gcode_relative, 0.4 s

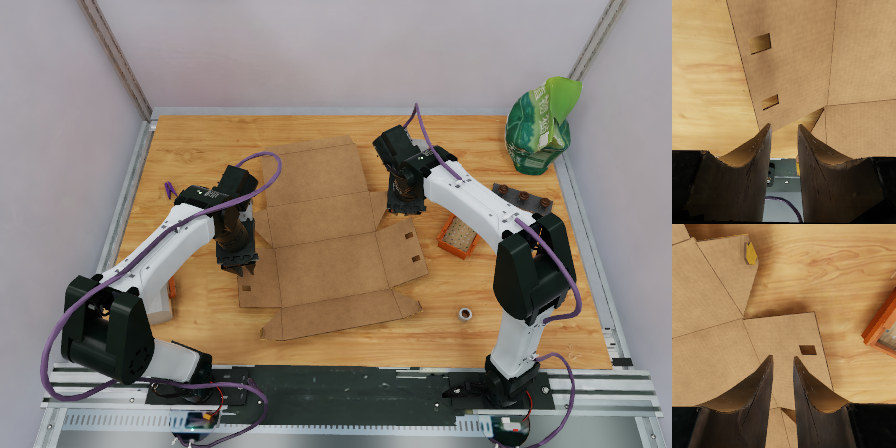R 361 -117 113, 43 -4 -90, -9 -100 0, 18. L 221 216 102, 15 -4 -99, 10 -99 6, 19. Camera -162 10 956, 50 2 -87, 1 -100 -1

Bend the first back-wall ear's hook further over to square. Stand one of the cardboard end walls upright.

T1 G91 G1 X-12.1 Y-9.5 Z0.7 A7.8 B0.4 C-0.5 S18.7
T2 G91 G1 X42.7 Y13.0 Z-1.7 A-1.4 B-6.8 C1.6 S20.5
